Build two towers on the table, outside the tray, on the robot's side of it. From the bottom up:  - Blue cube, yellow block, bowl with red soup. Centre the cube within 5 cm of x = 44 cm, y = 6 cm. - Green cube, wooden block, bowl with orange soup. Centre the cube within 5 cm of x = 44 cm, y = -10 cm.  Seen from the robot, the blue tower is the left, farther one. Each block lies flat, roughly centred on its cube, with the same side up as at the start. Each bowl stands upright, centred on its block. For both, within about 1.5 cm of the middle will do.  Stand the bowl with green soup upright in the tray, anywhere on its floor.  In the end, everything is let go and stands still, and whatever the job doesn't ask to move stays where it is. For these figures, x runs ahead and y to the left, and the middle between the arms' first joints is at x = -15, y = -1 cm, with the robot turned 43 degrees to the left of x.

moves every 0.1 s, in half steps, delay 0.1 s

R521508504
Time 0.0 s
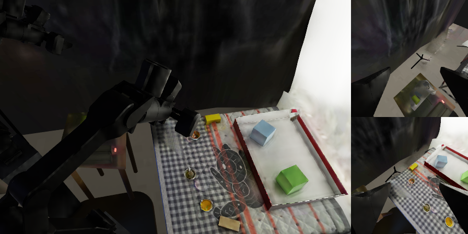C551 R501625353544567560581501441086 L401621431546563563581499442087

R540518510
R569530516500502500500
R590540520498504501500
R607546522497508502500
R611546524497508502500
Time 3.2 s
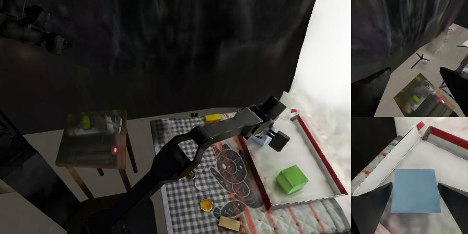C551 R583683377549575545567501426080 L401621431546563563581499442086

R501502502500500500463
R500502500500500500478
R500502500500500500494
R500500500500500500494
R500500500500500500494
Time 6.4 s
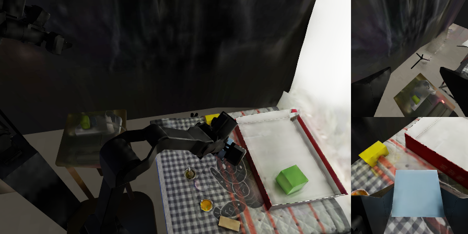C551 R543684364541575551577502436071 L401621431546563563581499442086

hold
hold
hold
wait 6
R493478490
R487456482
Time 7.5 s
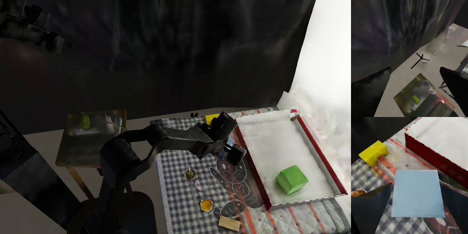C551 R542684364541576551577502436080 L401621431546563563581499442086

R499430466
R514418452
R555432436498512501500
R586452428496524505500
R608476427495534506500
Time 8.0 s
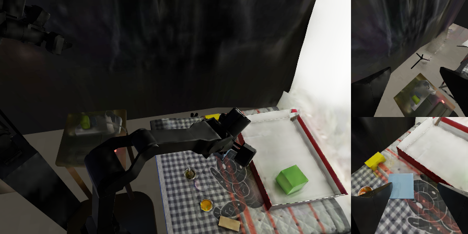C551 R548668353543576549574502432080 L401621431546563563581499442086

R616490431493538508500
R616496435494540509500
R618494434496540508500
R608494437496536508500
R598496444495530506500
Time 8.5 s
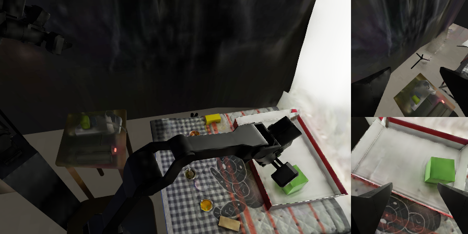C551 R576666336550582529547502412080 L401621431546563563581499442086

R576496455498518504500
R560496467498508501500
R531498482
R510500493
hold
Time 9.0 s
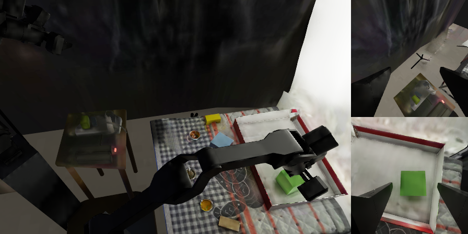C551 R591667327550584520536501407080 L401621431546563563581499442086

hold
hold
hold
R510522503
R516546508
R520562507
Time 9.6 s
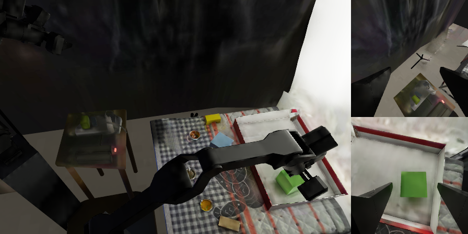C551 R592669328551584521536501407080 L401621431546563563581499442086

R519566508
R516548505
R511532504
R505516504500502500464
R503502500502502499464
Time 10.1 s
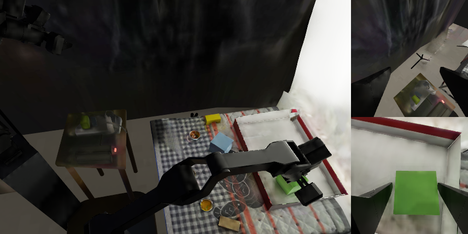C551 R595681329550584521536501407073 L401621431546563563581499442086

R500500500500500500478
R500498500500500500494
R500498500500500500494
R503500500500500500494
R496478498500500500504
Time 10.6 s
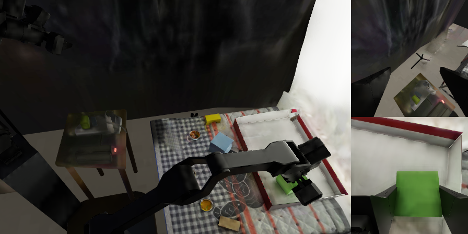C551 R595681329550584521536501407050 L401621431546563563581499442086

R488456497
R482432496
R480418497
R488448497
R494482499
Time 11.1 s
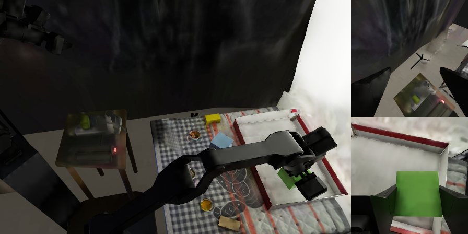C551 R593668329550584521536501407050 L401621431546563563581499442086

hold
hold
hold
hold
R477500500
R452500496
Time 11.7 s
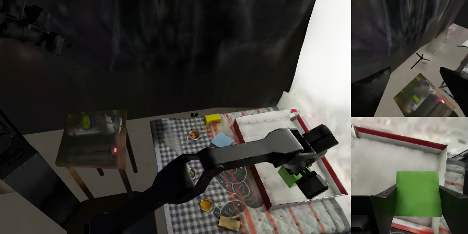C551 R591667328550584521536501407050 L401621431546563563581499442086

R418496494
R394492492
R383492491
R378496491
R384514492
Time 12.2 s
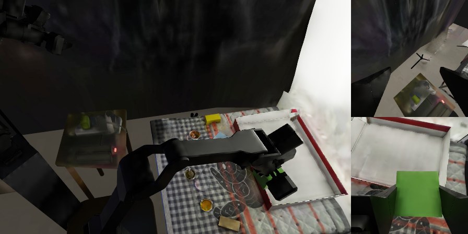C551 R568666327550584521536501407050 L401621431546563563581499442086

R390530493
R425554494
R456568498
R484562499
R496546501
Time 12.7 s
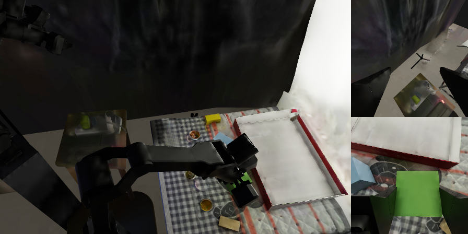C551 R548676326551584521536501407050 L401621431546563563581499442086

R500530500
R500520500
R500508500501500502530
R500504500500500500530
R500500500500500500519
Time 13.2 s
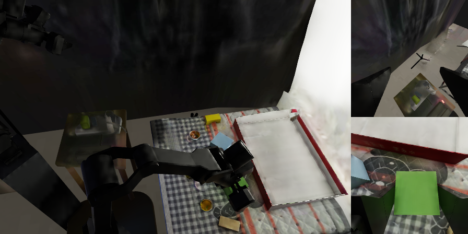C551 R548682325551584521536501407071 L401621431546563563581499442086

hold
hold
hold
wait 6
R492478499
R484458495
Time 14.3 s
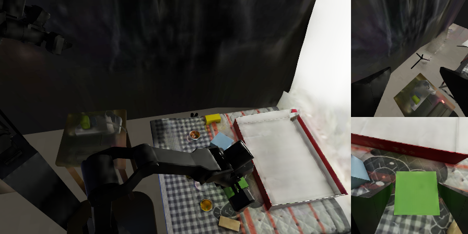C551 R548681325551584521536501407080 L401621431546563563581499442086

R454452502
R427458510500498503500
R397486523496488511493
R382508529490480517493
R386524531490476520492
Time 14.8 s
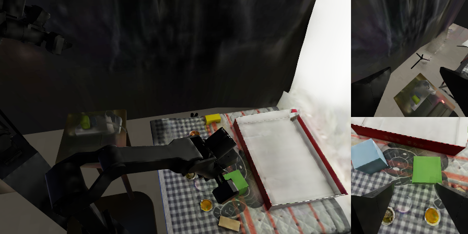C551 R531673328546586522541501409072 L401621431546563563581499442086

R399526529489478518495
R421522522494486512500
R437516520498492507500
R469508508
R490502503
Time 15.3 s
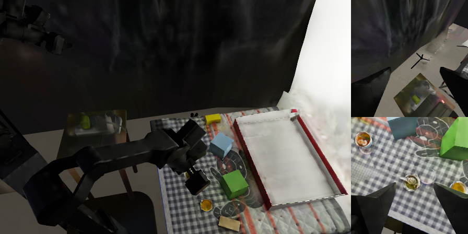C551 R511677334533592522553501415066 L401621431546563563581499442086

hold
hold
hold
R502522503
R506544505
R510554507
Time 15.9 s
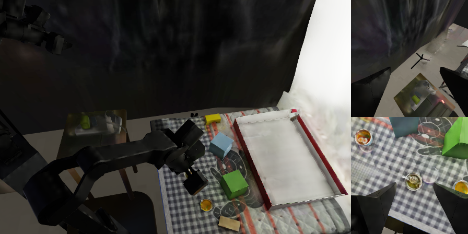C551 R510680335533592522552501415066 L401621431546563563581499442086

R510552507
R506540505
R502530503
R501514502498498501463
R501504502500498500463
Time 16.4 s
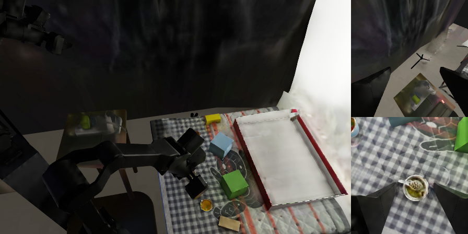C551 R512690336533592522553501415058 L401621431546563563581499442086

R501500502500500500478
R500500500500500500492
R500500500500500500493
R500500500500500500493
R506482501
R510464500
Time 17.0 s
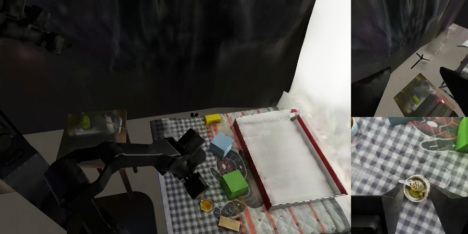C551 R512690336533592522553501415037 L401621431546563563581499442086

R514444502
R517434502
R512456503
R504486499
hold
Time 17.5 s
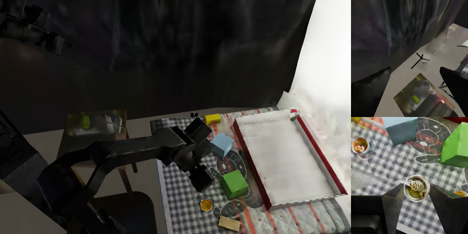C551 R516679336533592521553501415037 L401621431546563563581499442086

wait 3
R503480500
R506458501
R541450502499502498490
R573454500
R602472499500506500490
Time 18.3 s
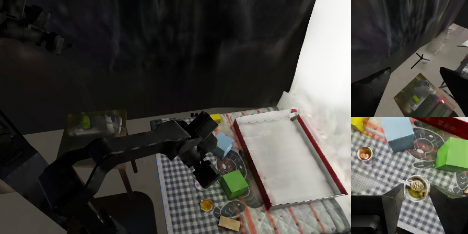C551 R521672336534592521552500415037 L401621431546563563581499442086

R613486500502508499490
R618494501502508499490
R620496503500506500490
R618496501500506500490
R618496501500508497490
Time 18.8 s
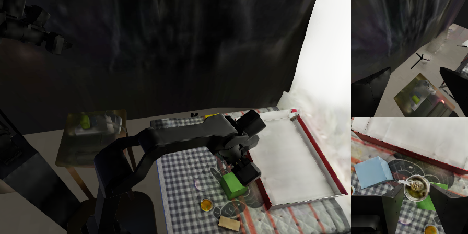C551 R549670337535592519547501412037 L401621431546563563581499442086

R617500502500506497490
R618504501500506500490
R608522501500506497490
R600540500502506496490
R567558502
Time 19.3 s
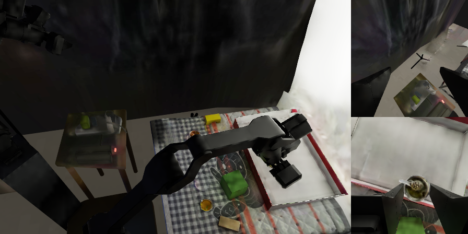C551 R578673336537591517541501409037 L401621431546563563581499442086

R537566502
R514558502498500501490
R506546501498500504490
R501526502
R501516502
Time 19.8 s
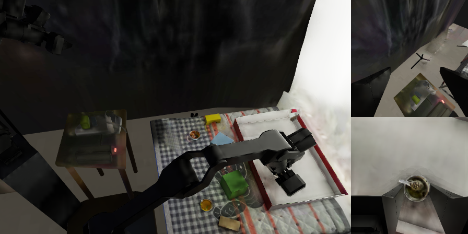C551 R585687337536592517540501409037 L401621431546563563581499442086

R500508500500500500530
R500502500500500500530
R501498502500500500522
hold
hold
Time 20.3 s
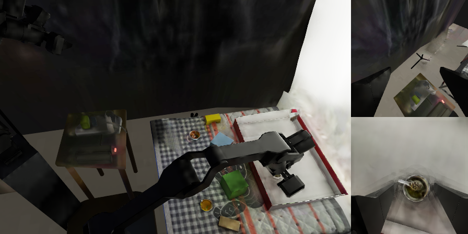C551 R585689337536592517540501409067 L401621431546563563581499442086

hold
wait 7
R494476495
R487452492
R459436468501504502500
R435432446500510503500
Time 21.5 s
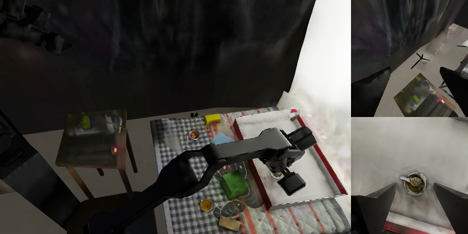C551 R583683335535592516540501408066 L401621431546563563581499442086

R414452422500530513500
R404466415500544520500
R399480409501554524494
R396486405499554526494
R399490409498554524500
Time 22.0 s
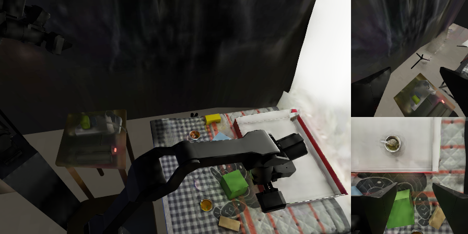C551 R560672316526596506510503401059 L401621431546563563581499442086

R402492409500554523500
R415508424500542520500
R431520434499532516500
R460540463499518508500
R486550485500510503500
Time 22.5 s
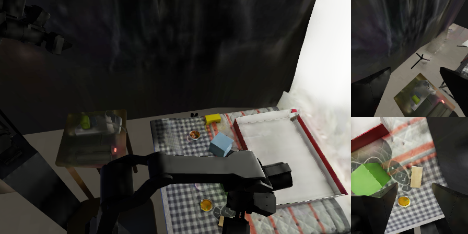C551 R539673298510600497472500404060 L401621431546563563581499442086

R500532497
R500510500
hold
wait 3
R502520499
R504542499
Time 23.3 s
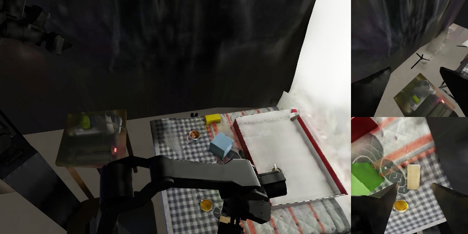C551 R538678297509600497469500405060 L401621431546563563581499442086

R506552501
R506550501
R503536500
R502526499
R500512500502500499460
